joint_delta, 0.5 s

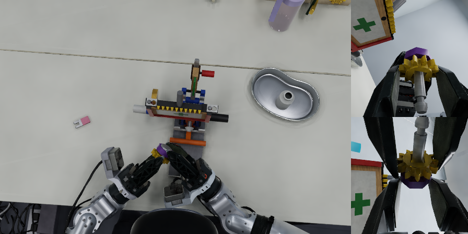R joints -22 -40 65 -23 -82 34 -30, 226 19 171, 53 70 49, -60 -9 79, 32. L joints 10 31 -14 -29 -97 21 -31, 212 37 163, 57 -70 42, -48 13 87, 40. Camera 68 2 925, 29 1 -96, 5 -100 0

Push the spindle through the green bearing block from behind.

R503504508504492497499468 L485500505499490508513460
